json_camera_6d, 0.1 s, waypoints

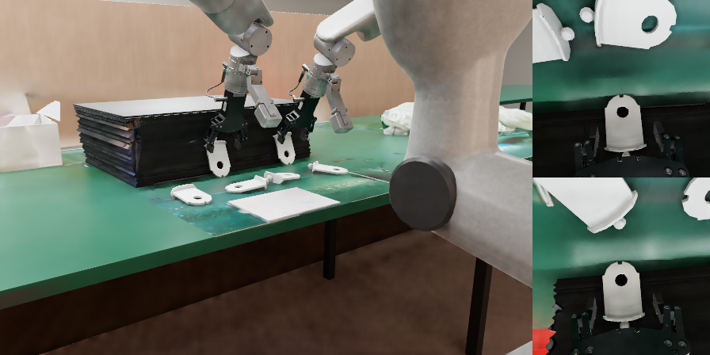R 70 -107 1205, -31 74 59, -78 16 -61, 70. L -95 -76 1080, -23 84 49, -78 15 -61, 70. Camera 276, 0 -97 -25
{"right": {"position": [0.070, -0.107, 1.205], "rotation": [0.545, 0.652, -0.527, -0.778, 0.160, -0.607], "gripper": 0.070}, "left": {"position": [-0.095, -0.076, 1.080], "rotation": [0.588, 0.523, -0.616, -0.776, 0.150, -0.613], "gripper": 0.070}}

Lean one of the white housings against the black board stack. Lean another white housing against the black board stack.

{"right": {"position": [0.087, -0.120, 1.172], "rotation": [0.484, 0.647, -0.589, -0.826, 0.116, -0.551], "gripper": 0.070}, "left": {"position": [-0.081, -0.087, 1.049], "rotation": [0.584, 0.530, -0.615, -0.779, 0.153, -0.608], "gripper": 0.070}}
